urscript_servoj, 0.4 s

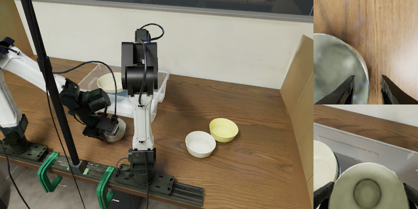R joints 18 97 75 -22 1 -1, 459 -108 202, 69 21 -69, 29 -96 0, 77. L joints -67 90 44 -21 -1 29, 140 -43 47, 19 -33 -92, -98 4 -22, 32. Camera -438 -412 728, 76 21 -62, 27 -96 1
servoj([0.3179, 1.6904, 1.3133, -0.3783, 0.0181, -0.0125]) # right
rq_move(45) # right
servoj([-1.1684, 1.5702, 0.7719, -0.3661, -0.0234, 0.5072]) # left
rq_move(166) # left

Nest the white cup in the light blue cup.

servoj([0.3280, 1.6460, 1.3010, -0.3827, 0.0189, -0.0114]) # right
rq_move(0) # right
rq_move(255) # left
